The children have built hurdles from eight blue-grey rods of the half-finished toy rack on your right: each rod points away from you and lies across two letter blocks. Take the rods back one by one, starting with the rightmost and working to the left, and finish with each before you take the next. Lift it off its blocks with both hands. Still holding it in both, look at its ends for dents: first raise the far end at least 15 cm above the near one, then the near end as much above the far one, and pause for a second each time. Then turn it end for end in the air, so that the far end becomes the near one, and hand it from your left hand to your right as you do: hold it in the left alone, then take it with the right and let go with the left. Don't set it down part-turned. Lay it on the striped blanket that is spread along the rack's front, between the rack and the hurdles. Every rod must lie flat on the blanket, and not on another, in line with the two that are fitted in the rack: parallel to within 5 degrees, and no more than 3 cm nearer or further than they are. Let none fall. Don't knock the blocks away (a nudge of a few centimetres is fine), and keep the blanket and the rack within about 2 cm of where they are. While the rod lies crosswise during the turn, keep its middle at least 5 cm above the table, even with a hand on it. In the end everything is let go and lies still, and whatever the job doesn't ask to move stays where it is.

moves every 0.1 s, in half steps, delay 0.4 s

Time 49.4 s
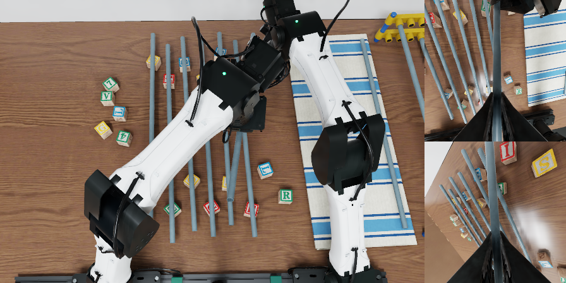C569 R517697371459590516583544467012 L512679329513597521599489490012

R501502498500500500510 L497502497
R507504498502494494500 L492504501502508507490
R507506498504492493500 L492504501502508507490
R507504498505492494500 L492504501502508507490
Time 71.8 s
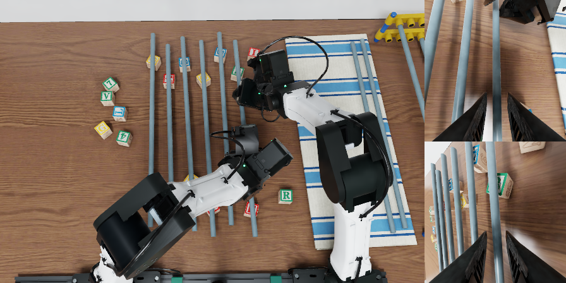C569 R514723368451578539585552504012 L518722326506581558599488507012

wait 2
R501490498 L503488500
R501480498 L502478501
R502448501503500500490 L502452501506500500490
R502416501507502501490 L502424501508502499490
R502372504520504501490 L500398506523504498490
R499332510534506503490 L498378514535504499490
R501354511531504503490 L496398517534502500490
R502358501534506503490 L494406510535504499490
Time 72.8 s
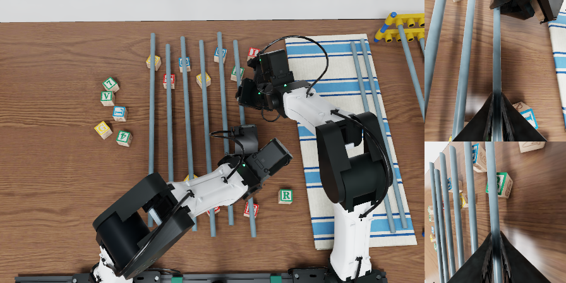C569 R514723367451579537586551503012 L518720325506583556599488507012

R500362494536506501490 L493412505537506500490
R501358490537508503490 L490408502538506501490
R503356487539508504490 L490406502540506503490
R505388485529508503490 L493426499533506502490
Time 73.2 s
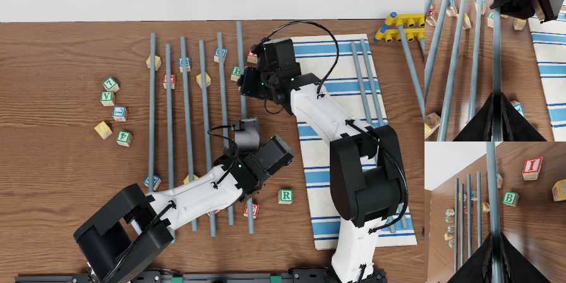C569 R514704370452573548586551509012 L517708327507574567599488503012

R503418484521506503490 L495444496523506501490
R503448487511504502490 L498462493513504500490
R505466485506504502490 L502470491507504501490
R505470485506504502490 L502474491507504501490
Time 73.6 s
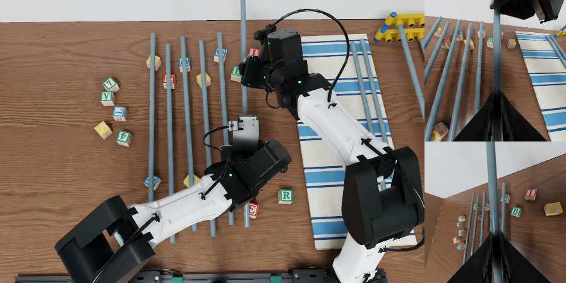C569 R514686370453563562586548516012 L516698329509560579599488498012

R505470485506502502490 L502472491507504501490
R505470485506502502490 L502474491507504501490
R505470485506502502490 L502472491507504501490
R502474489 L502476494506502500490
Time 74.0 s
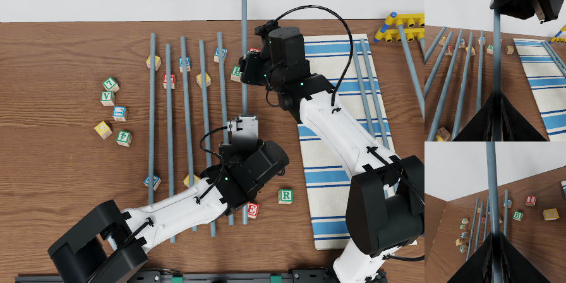C569 R514684370453561564586548517012 L515696329509558581599488497012

R498486493 L501484496
R497498497 L501492498
R497504497
R497504497
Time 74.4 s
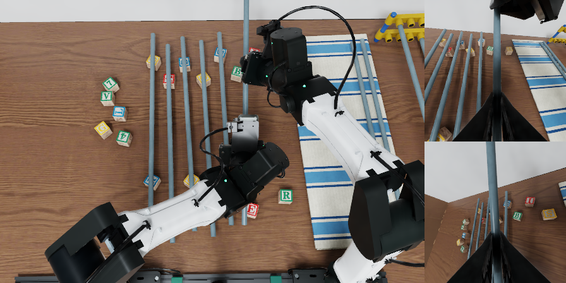C569 R515680369454559566586548517012 L515694328510556582599489496012

R497504497
R498504499
R498504499
L503496500
L503496500
L503498500
L503496500
L503498500
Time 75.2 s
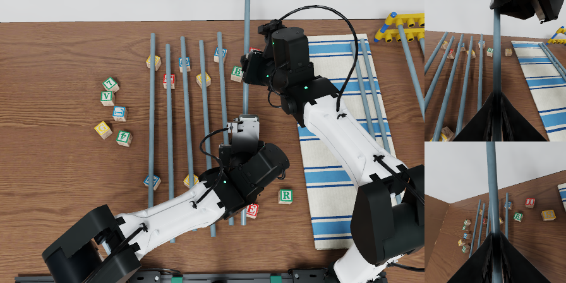C569 R514680369454558567586548517012 L515693328510556582599489496012

L503498500
L503498500
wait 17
R500502500494502500490 L500496500497502500490
R502506501492502501490 L500494500493502502490
R502512504483504501490 L497488497485504503490
R499514510478504505490 L496480502479504503490
R499518517471506507490 L494474508472506505490
R500524521464510509490 L495472509465510507490
R504528520459512507490 L497470510461512506490
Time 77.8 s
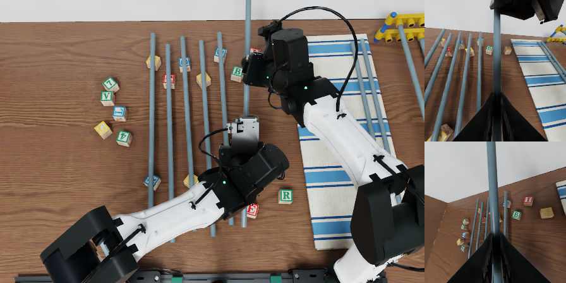C569 R515682367455562564587548513012 L516693326512560579599488494012

R507528519459514507490 L497470513461512506490
R507532519459514507490 L501474517461512506490
R510538519459514507490 L503480521459514505490
R511542515458516509490 L506482524459516505490
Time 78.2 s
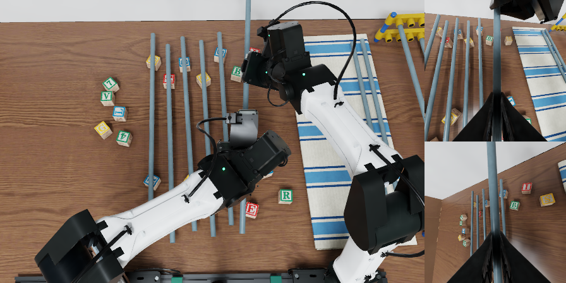C569 R515686367456574551586550501012 L514689323513575564599488495012

R511540512459516507490 L506482524459516505490
R511536512464516506490 L506484526463514503490
R510532513468516504490 L506488526467514501490
R508526515476514503490 L508496525476512500490
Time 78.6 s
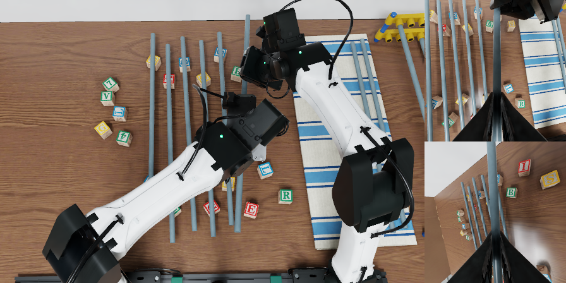C569 R515691365456584533585550485012 L512683323513589543599489494012

R507520516483512504490 L507502522484510500490
R507516516490510502490 L507506519493508499490
R507514516493510502490 L504508517494506500490
R507512516495510503490 L505508515496506499490
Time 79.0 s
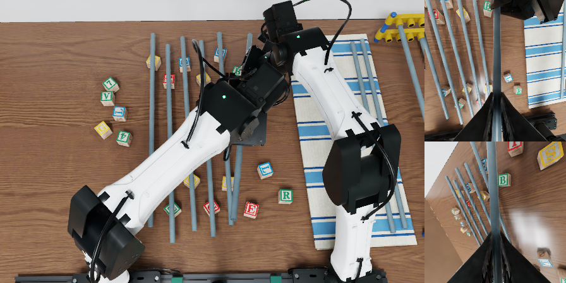C569 R516695364456588519583548472012 L512679324512596525599489492012

R507512516495510503490 L505510515496504499490
R505514515496508502490 L505510515
R504512511496508502490 L504510514
R503508508496506502490 L505506510
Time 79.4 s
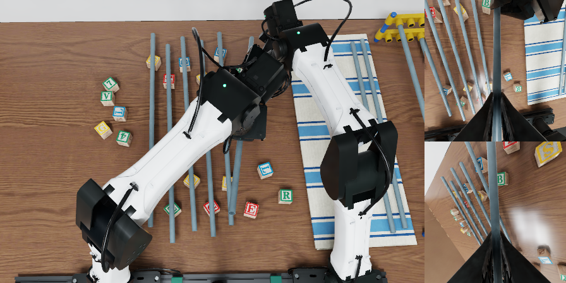C569 R516696364456588518583547470012 L512679325513597523599489491012

R500502506497506500490 L505502507
L505500504
hold
hold
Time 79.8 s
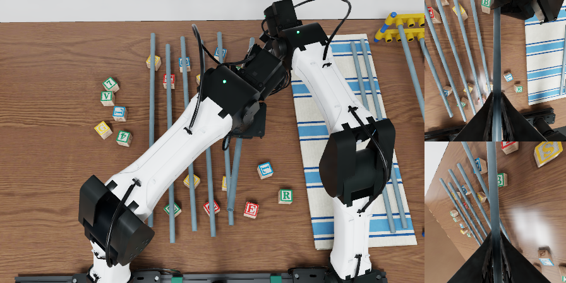C569 R517698366456588517583547468012 L512680326513597521599489490012

hold
hold
hold
R501500498499502502514
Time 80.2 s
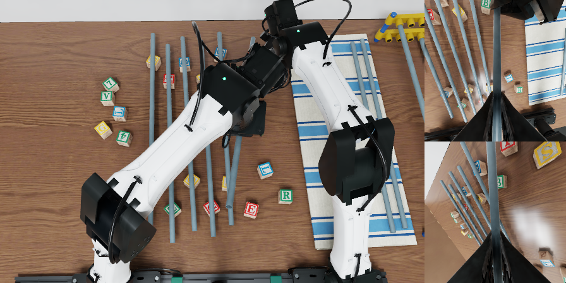C569 R517698366456588517582547468012 L512680327513597521599489490012

R501500498499502502513
R500500500500498500510
R498498499506490500500 L487512494498502509490
R498494499507488498500 L485514495499502510490
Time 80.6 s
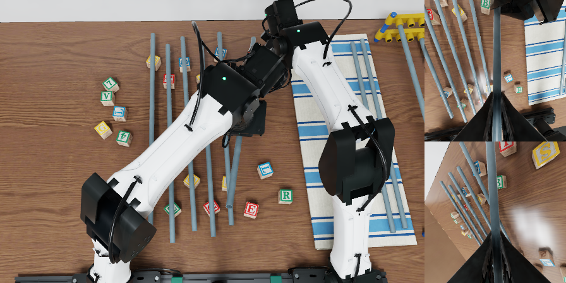C569 R517698366457588517581547465014 L512680327514597521599488490012

R498494499507488498500 L485514495499502510490
R504482498507488498516 L487514497499502510490
R508472497506492500516 L487512497499500510490
R516450493510488498507 L487512500501500508490
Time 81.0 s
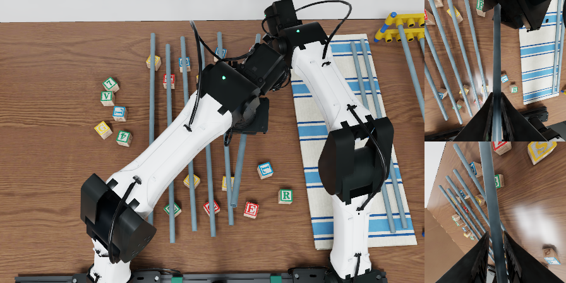C569 R517698366457589517580546460024 L514678327518596521598484490012

R523430491514482499500 L492510501
R532416490525472498500 L487510502505514504490
R536404491535464496500 L483508504506526502490
R537400484541456495500 L476504503510536501490
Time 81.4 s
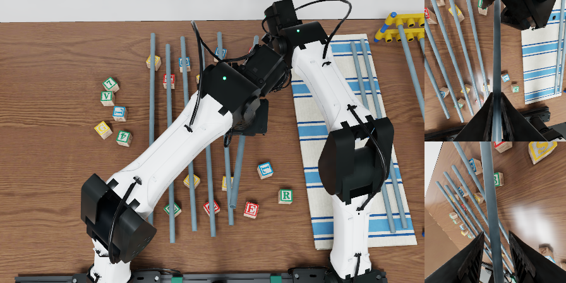C569 R518698364458590514582544464039 L513679327515597521599487491012

R535402477542452494500 L474488506515542497490
R535418472539450491500 L467478511519546493490
R537438463535450490500 L466478513521550491490
R534456460532450490500 L466484513521554491490
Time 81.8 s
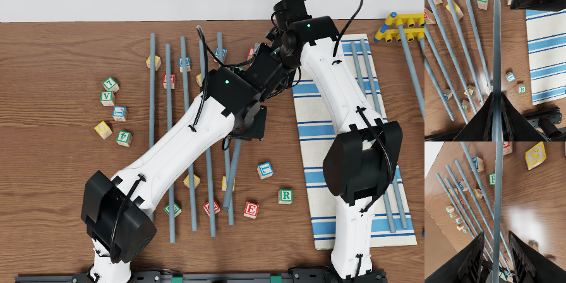C569 R522691363458589515587544480039 L512685326512597519598492480012

R532462459532452490500 L468488510519556490490
R527464462532452490500 L471488512519556490490
R523464464533452492500 L474488512520556488490
R521468466533454492500 L477486515520558486490
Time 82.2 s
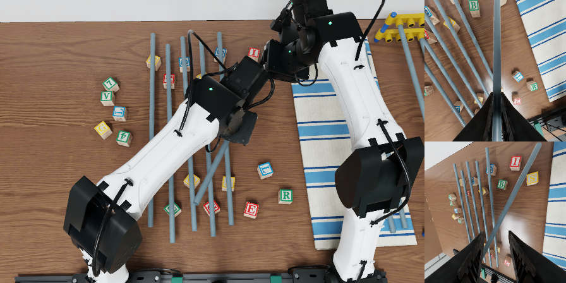C569 R527682360457588520590542508039 L507687328517595524591494458012

R520472464533454492500 L478486513519558484490
R518476463533454492500 L482486518520558483490
R516478463531454492500 L487486518518560482490
R513482464531454492500 L489484519518560482490
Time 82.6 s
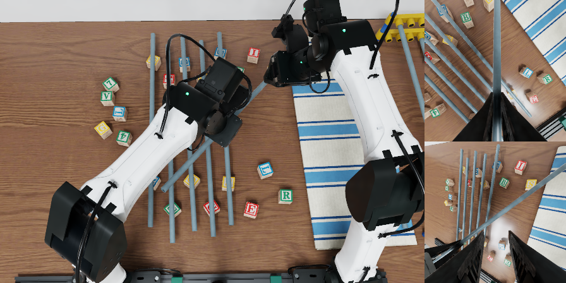C569 R531679355457588522588535534039 L501690331526593526577497436012

R510486467532454493500 L492484522518562479490
R507490464533454492500 L496492523515562479490
R506492463533454492500 L499502526513562479490
R501494464533452492500 L504500532513562479490
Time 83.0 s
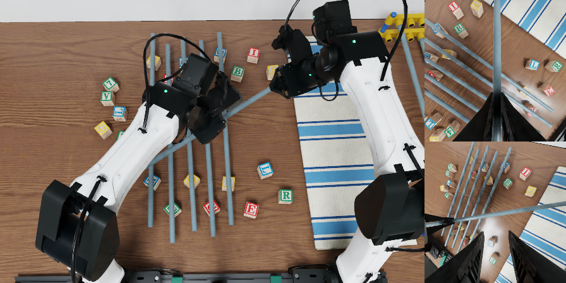C569 R533679351456587524579525556039 L497692335536590524557499418012

R500498466533452492500 L506486539515562479490
R496502468532452490500 L509474542518560479490
R493506468532452490500 L510474543518558479490
R488508471532450490500 L512476542517556480490
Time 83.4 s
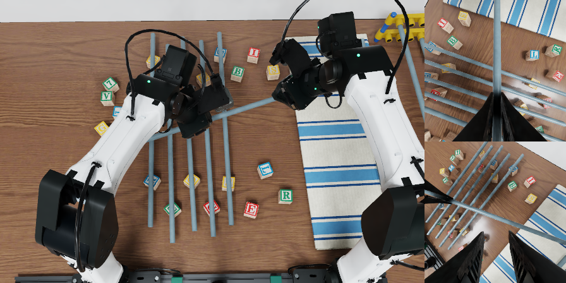C569 R533680347454585526565512575039 L494696338546588514532499405012

R482510472532450490500 L510478543517552480490
R480512475533450492500 L509476542517548480490
R472516474533448492500 L509476539517542480490
R466520479524460494500 L510476532516528482490
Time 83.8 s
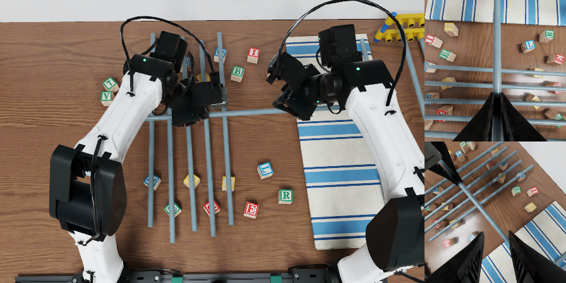C569 R533683345453584528547497588039 L493697342551586502505500400012

R465522483514474499500 L509476523511516483490
R468522486507486501500 L508476515506508484490
R473526485502492501500 L507476514505502485490
R477526483 L507478514503500484490
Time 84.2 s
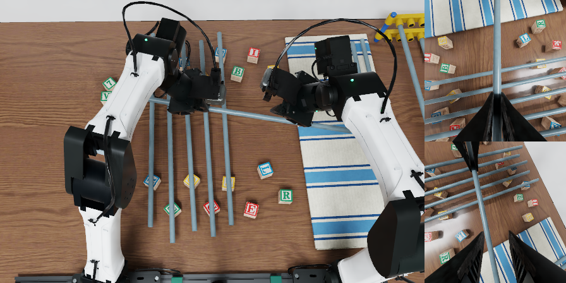C569 R530687344451582530525481595039 L494698347553585495483504402012

R483526486 L505480512502498486490
R485528487 L505482510500498487490
R488530490 L505488507499500492490
R488534490493500499500 L505492504
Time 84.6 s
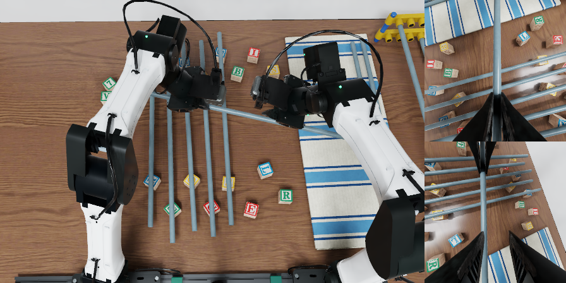C569 R526689344449580531520476595039 L494697347554584494479507402012

R489534491493500499500 L502498501
R492530488493502499500
R496524486493502499500
R499520486493502499500
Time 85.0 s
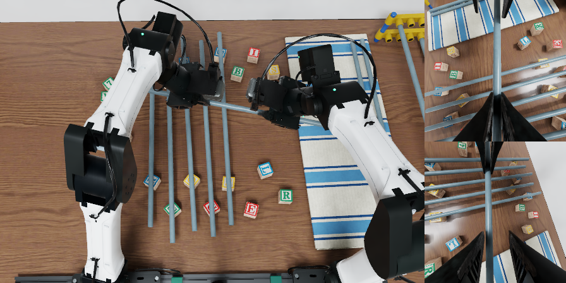C569 R524691345448580531518475595039 L495694349558581495480508402012

R498518487493502499500
R499518489493502499500
R499518489493502499500
R499516489
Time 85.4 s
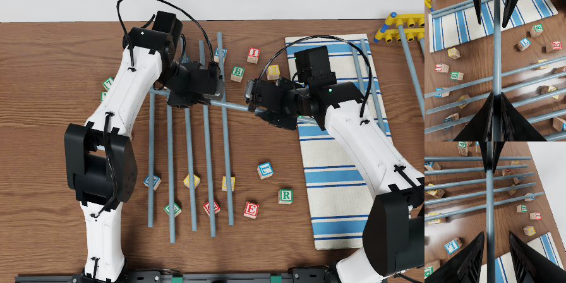C569 R523692345448580531518475595039 L495694349559581495480508402012

R499512492
R500506497
hold
hold
hold
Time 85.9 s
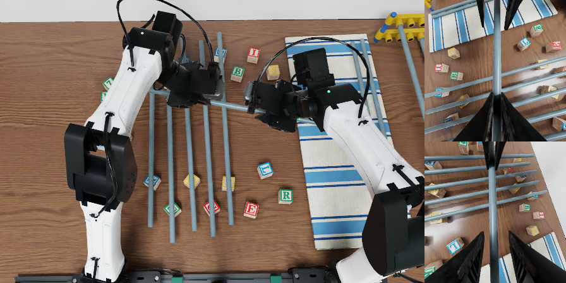C569 R523694343448581529519478596039 L495694349558581495480508402012

hold
R500500500501500498460
R500498500501500498460
R500500500500500500486
R502498501503500500489
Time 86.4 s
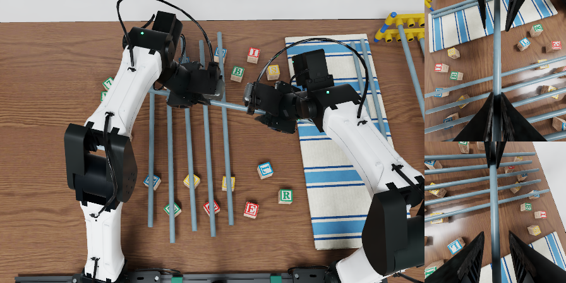C569 R523694343448581528519478596039 L495694349558581495480508402012

R500498500503500500489
R500498500503500500489
hold
hold
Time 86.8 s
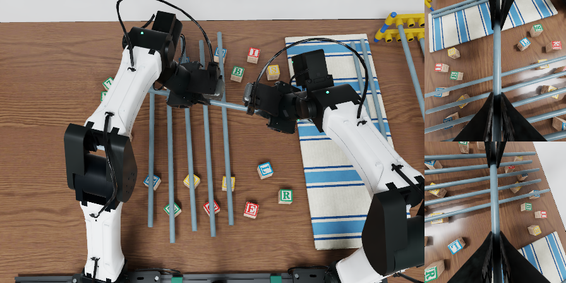C569 R523695343448581528519479596012 L495694349558581495480508402012

L501500498500498500514
L501500498500498500513
R502496501 L501500496500498500510
R499492502
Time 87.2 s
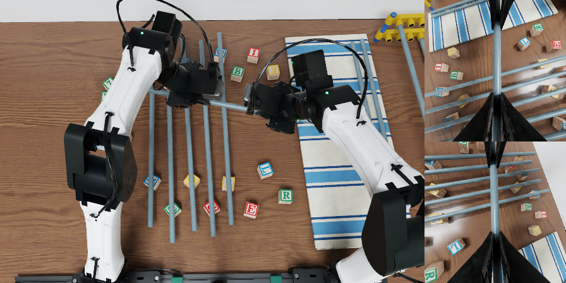C569 R523695343448581529519479596012 L494694349558581495480508402012

R497490500 L501500496
R497490500 L501496498
R497490500 L496484499500500500516
R497490500 L490474499500500500516
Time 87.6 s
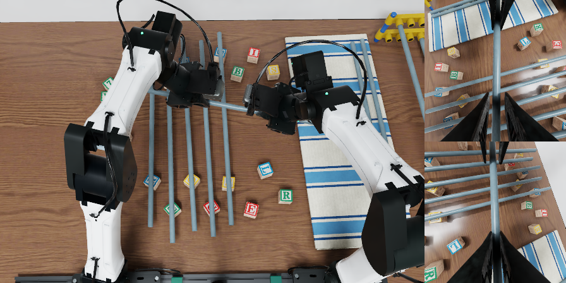C569 R524696343450582529520478596012 L494695349558581495480508402023

R498492499 L479452500501494498508
R500492500500500503490 L469430508505486497500
R517492499499510504490 L464418506507472495500
R534492497498518506490 L467406501508460494500
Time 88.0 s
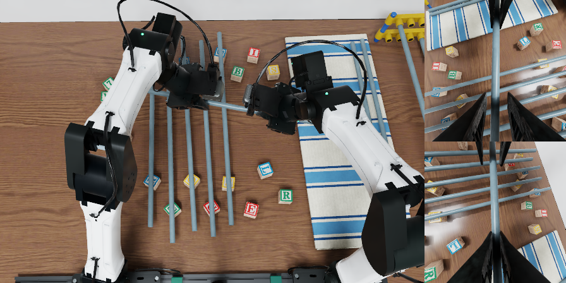C569 R524696343450582529519478596012 L494695347558581492480505402039

R552496492495528506490 L475414486504452493500
R568502495492536506490 L481436476495448493500
R576504494491542508490 L486462470490446494500
R582506494489546507490 L490476468487444494500
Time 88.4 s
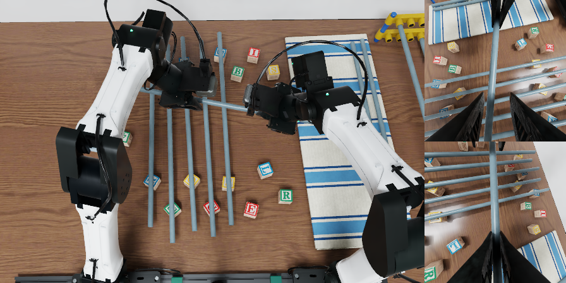C569 R524695343449581531520477595012 L489687348559581500491506401039

R590506493488550508490 L496486465485444495500
R595506494488552508490 L501490464485442495500
R599508495489556507490 L510500464487444497500
R599510492489556507490 L518508463487446497500
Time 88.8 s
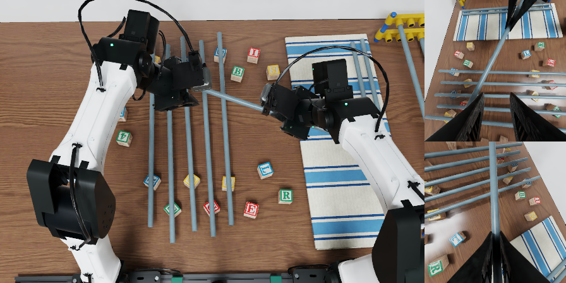C569 R535694341452579538538480590012 L487680344560578516517507402039

R570510494490542505490 L512508474489460498500
R573510494490542505490 L510512477489458498500
R580510492489546507490 L513518479491454498500
R569512493489538504490 L511512481493464499500
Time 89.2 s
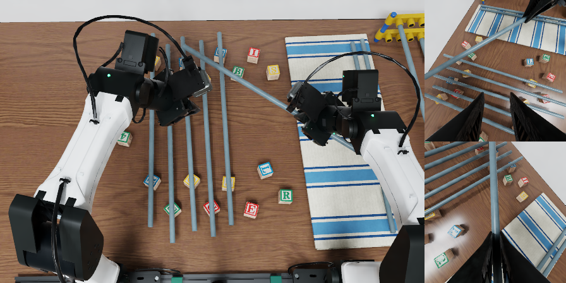C569 R549693340459579546560484579012 L488679339556578529542503409039

R572516493489540504490 L511516481494462498492
R579524491489544504490 L513522485497456497492
R569522490490540505490 L511520483496464499495
R573528491490542505490 L511522483493460499500
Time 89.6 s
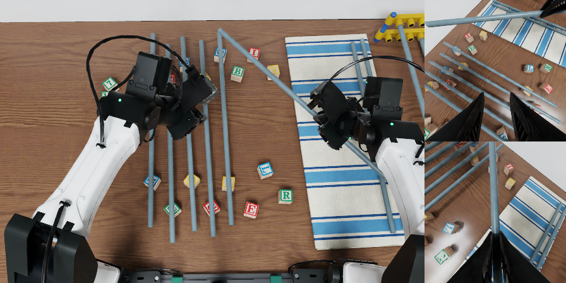C569 R560693339466579552574488566012 L491683334551578535559498419039

R577534490490544505490 L512526489496456499500
R570534489489538504490 L512522489496462499500
R571544487489538504490 L511526491496458499500
R574552490490540505490 L512530495498454499500
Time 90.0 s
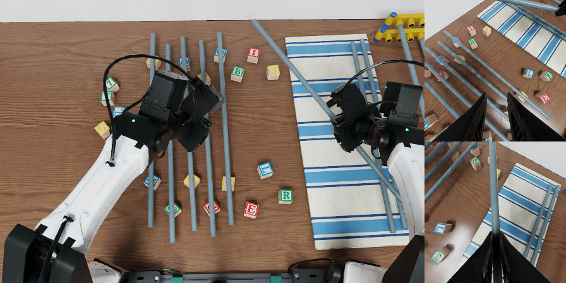C569 R569695338473579555584492553012 L493687332546578542571495430031

R564552486488536505490 L510526495498460499500
R563564485484538507490 L507532495497456500500
R567576486484538507490 L508538499497452500500
R557570486485534505490 L507536498497460500500
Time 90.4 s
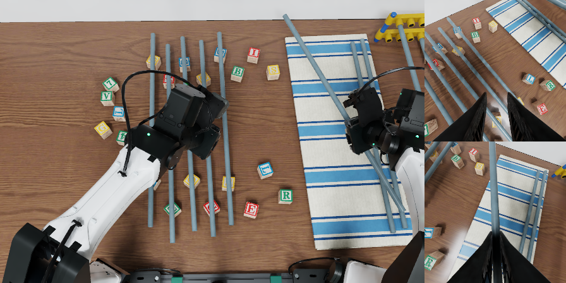C569 R580698338481579559592494538012 L498692330540579547582492444031

R555580479484534507490 L506552500494456500500
R554578483486532507490 L506556502496452502500
R547572482485528505490 L504550501495460503500
R535574480485522505490 L500548503495460503500
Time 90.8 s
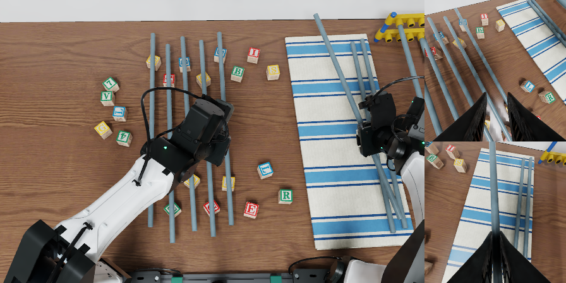C569 R588705337488580559597497523012 L501696328533579552591489460031

R526570485488518505490 L500542506499460502500
R524572484488516505490 L506540505500462503500
R517560480486514504490 L503528505500470503500
R516554482487512502490 L501520508503474503500
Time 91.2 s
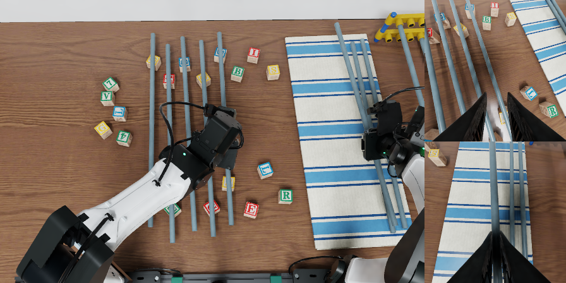C569 R594712337493580560599498514012 L503703327523581555597487478031

R515548486489512501490 L502514513504476501500
R513552485487510502490 L507514511504478501500
R510552482487510502490 L508512512504480501500
R511546483489510504490 L510502513506484502500
